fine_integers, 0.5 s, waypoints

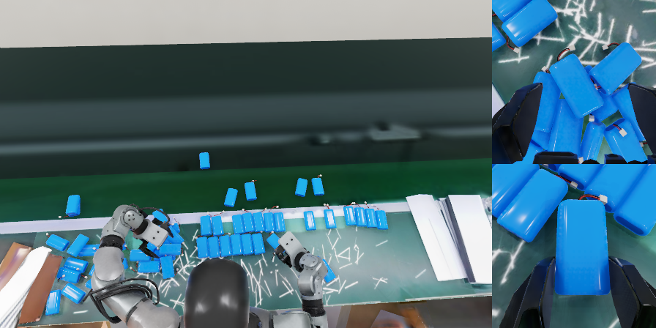R 249 -170 33, 53 45 -72, 64 -77 -1, 36. L 250 208 85, -30 -47 -83, -85 52 1, 68. Camera -9 -22 1048, 50 -3 -87, -3 -100 2
24877,-16997,3309,-25367,-9033,-10177,3583,24971,20800,8520,12753,-22648,3675,6815

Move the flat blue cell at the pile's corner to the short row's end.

24773,-17041,1410,-25295,-9130,-10271,5222,21490,20855,7000,5976,-25776,1301,6288
